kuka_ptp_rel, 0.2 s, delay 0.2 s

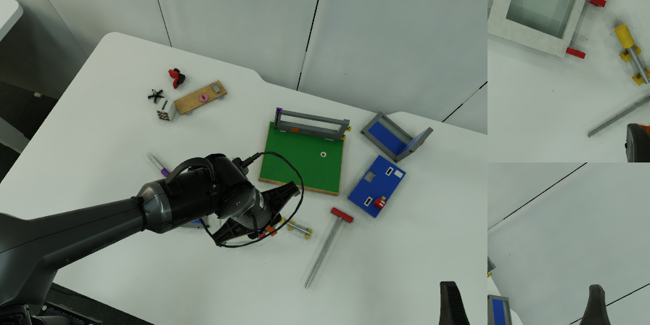R joints 17 30 -24 -25 -4 -36, 241 -224 391, 94 35 0, 17 -48 86, 50. L joints -41 109 -78 -12 47 -82, 300 0 150, 9 -30 -95, 73 -63 27, 14. Camera 164 -1 733, 38 13 -92, 31 -95 0

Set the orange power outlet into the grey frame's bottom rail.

R: PTP_REL {A1 0.28, A2 3.03, A3 1.73, A4 -5.48, A5 -7.09, A6 -1.12}
R: GRIP(50.2)
L: PTP_REL {A1 0.70, A2 -3.24, A3 1.37, A4 -7.03, A5 1.69, A6 -1.09}
L: GRIP(0.0)
